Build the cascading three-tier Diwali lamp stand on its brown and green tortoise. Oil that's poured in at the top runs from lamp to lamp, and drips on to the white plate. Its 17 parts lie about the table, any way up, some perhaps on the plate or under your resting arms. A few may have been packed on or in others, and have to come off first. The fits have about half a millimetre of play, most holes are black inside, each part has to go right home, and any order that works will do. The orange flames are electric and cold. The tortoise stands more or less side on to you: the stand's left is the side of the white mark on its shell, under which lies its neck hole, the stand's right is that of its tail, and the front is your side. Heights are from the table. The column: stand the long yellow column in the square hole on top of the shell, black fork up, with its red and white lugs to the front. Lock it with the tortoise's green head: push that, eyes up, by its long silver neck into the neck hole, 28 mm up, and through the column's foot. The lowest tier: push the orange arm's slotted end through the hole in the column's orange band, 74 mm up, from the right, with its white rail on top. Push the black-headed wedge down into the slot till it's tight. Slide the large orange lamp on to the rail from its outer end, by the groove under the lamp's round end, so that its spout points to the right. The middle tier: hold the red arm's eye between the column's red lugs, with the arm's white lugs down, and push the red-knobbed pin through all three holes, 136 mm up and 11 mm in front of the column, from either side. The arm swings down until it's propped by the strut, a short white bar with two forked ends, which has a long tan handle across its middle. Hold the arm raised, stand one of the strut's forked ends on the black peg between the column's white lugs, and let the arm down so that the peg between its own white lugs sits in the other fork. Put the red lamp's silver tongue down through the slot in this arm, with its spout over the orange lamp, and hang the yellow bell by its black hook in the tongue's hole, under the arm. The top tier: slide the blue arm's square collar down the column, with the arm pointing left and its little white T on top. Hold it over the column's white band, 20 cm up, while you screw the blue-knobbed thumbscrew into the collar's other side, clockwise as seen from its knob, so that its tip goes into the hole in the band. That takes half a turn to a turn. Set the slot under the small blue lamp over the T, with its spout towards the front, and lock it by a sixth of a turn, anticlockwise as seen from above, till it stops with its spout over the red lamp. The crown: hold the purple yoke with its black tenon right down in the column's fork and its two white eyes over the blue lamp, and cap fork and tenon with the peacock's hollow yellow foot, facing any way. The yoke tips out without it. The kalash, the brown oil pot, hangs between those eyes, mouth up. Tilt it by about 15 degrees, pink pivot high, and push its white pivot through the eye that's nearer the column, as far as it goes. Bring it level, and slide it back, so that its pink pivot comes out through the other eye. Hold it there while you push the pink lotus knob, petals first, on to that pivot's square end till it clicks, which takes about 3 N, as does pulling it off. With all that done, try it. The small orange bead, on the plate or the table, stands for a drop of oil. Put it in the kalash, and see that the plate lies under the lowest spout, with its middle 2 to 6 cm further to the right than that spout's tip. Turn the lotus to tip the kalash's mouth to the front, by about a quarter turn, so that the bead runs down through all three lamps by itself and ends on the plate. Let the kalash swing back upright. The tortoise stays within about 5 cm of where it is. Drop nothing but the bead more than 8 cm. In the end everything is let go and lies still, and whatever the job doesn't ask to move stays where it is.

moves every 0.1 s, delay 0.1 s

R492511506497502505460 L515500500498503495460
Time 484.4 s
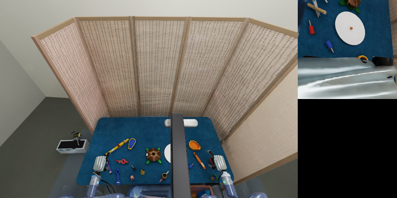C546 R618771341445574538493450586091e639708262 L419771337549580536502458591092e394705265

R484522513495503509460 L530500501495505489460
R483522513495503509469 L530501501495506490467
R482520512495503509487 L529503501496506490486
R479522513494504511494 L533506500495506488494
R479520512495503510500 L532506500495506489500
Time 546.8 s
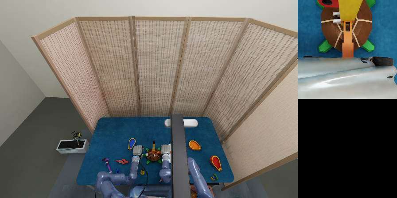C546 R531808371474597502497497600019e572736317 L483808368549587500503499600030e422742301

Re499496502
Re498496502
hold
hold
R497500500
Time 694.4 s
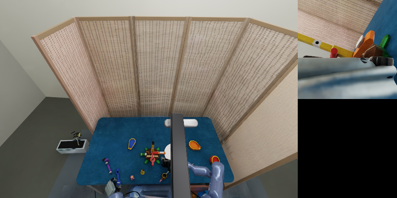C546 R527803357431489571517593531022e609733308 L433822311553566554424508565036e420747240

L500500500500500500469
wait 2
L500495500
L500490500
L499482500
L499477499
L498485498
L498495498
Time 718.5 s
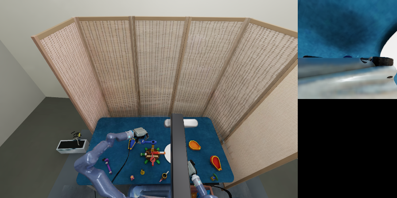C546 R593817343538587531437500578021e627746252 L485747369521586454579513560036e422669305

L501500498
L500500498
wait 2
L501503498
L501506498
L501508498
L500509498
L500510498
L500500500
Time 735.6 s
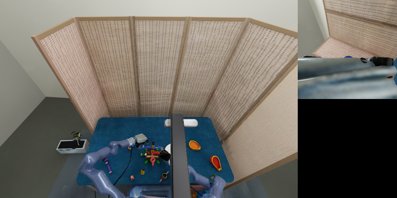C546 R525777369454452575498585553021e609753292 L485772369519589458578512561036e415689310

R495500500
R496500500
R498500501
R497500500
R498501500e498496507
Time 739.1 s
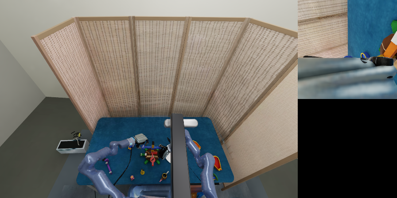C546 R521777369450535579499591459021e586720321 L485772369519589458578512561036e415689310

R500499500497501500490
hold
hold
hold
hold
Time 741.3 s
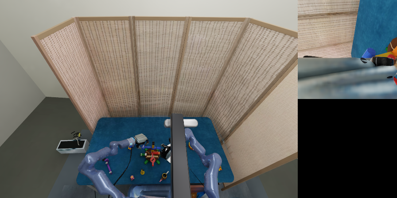C546 R525761364448527581507596473032e595713320 L485772369519589458578512561036e415689310

R501473502518495496500
R501476502518496495500
R501480502518496495500
R501482502518495495500
R501485502518495495500
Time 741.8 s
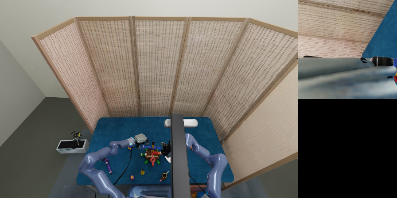C546 R526748365442505581516599506032e599708318 L485772369519589458578512561037e415689310

R501488503518495495500
R501491502518495495500
R501493502518496495500
R501494502518495495500
R501496502518495495500
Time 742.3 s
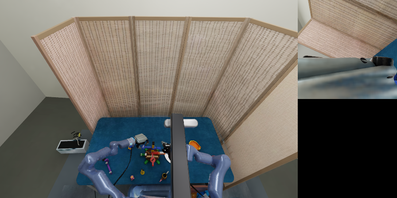C546 R526743365434485574523590538032e603707316 L485772369519589458578512561037e415689310

R501498503518496495500
R500500502518495495500
R500501503518494495500
R500503503518495495500
R499505504518495496500
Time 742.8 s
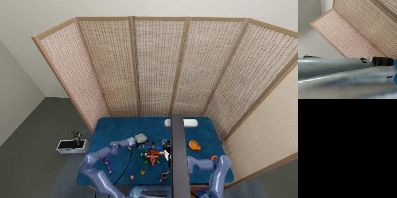C546 R527742367426470560525570567032e606711315 L485772369519589458578512561037e415689310

R498507505517495495500
R498509506517495495500
R497511504518494495500
R499513500518494495500
R501512498518495495500
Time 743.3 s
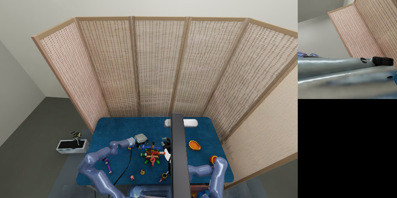C546 R526746369418460542524543587032e609722312 L485772369519589458578512561037e415689310

R502514496518495495500
R502515494518494495500
R501519494518494495500
R500522496518494495500
R498527497517494495500
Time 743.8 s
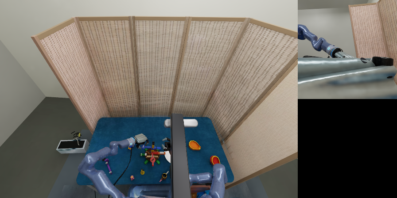C546 R528753368413458523519514597032e613734305 L485772369519589458578512561037e415689310

R498530498518494494500
R497533497517494494500
R497532497514495495500
R496526497511495496500
R497520498509496497500
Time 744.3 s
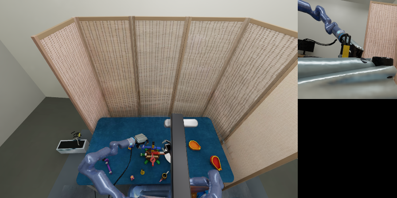C546 R528769368408461502510482598032e608747299 L485772369519589458578512561037e415689310

R499516499507498497500
R498513498505498498500
R498510498504498499500
R498508499504499499500
R498507499504499499500
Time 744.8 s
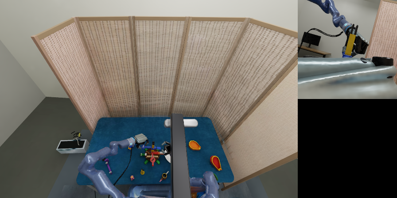C546 R528777368406465495506472596032e603752298 L485772369519589458578512561037e415689310

R498507499503499499500
R498507499503499499500
R498506499503498500500
R498503499
R498501499
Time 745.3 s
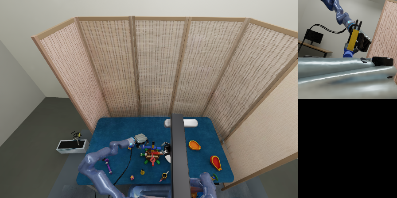C546 R528780368406467492504467594032e598756297 L485772369519589458578512561037e415689310

hold
hold
hold
R495499499500501502493
R492498499500501504493
R490498499500501504500
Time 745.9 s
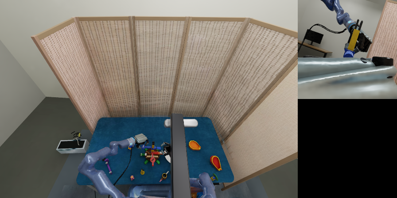C546 R526780368407465492504467594032e597757297 L485772369519589458578512561037e415689310

R492498500500501504500
R494499500
R495499500499501502500
R495498500499502503500
R494498500500501503500
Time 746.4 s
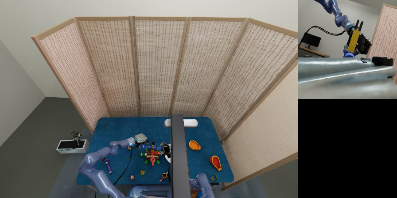C546 R523779367408460494508468594030e593759296 L485772369519589458578512561037e415689310

R495499501500501502493
R497499503500500501493
R498499502
hold
R499500500500500500479
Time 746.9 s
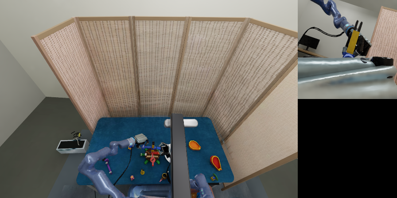C546 R521779368409458494509468594024e590760296 L485772369519589458578512561037e415689310

R499500500500500500479
R500501500500500500484
R500501500500500500484
R500501500500500499484
hold
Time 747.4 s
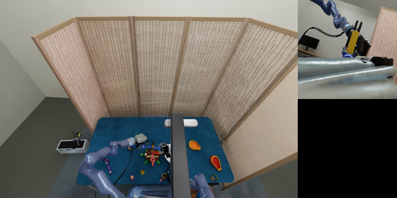C546 R521779368410458494509467594021e590760296 L485772369519589458578512561037e415689310

hold
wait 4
R500500500500499498490
R500499501500499496490
R500499501500498495490
R500498501500498495490
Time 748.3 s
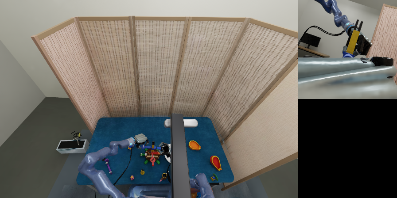C546 R521779368408461493507467594021e592758297 L485772369519589458578512561037e415689310

R500498501500498495490
R500499501499498495490
R500499501500498495490
R500499501500498495490
R500499501500499497490
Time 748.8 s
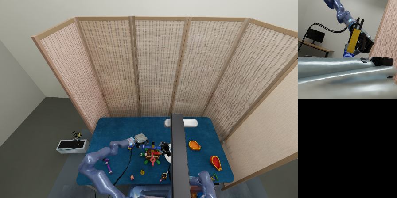C546 R521778369405469490501467594021e597754299 L485772369519589458578512561037e415689310

hold
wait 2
R499500500
R497500500
R498500500
R500500500
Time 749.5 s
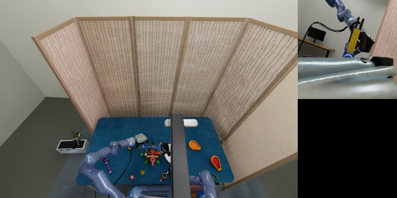C546 R521778369405471490500467594021e598753300 L485772369519589458578512561037e415689310

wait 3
R499499500492500500490
R499499500483499500490
R499499500479499501490
R500499500480499501490
R500499500480499501490
